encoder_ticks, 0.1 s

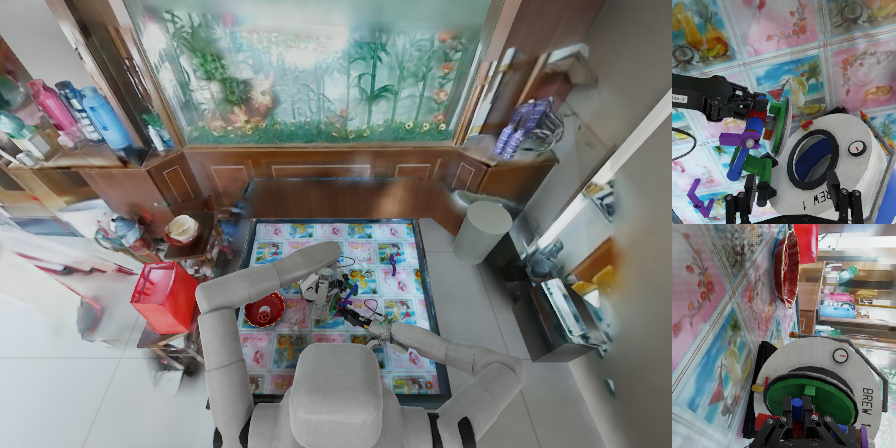R joints 56 51 -99 -100 -33 -1 -15, 415 -5 104, 46 84 -27, 11 25 96, 10. L joints -115 17 113 -82 -6 -39 -68, 457 33 225, 13 -5 -99, 18 98 -2, 69. Camera -72 14 1237, 64 0 -77, 2 -100 1
2682,2629,925,906,1673,2038,1878,10,743,2242,3334,1115,1980,1606,1271,69

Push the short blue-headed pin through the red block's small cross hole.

2640,2600,937,848,1696,2204,1908,0,750,2324,3379,1102,1952,1602,1257,70
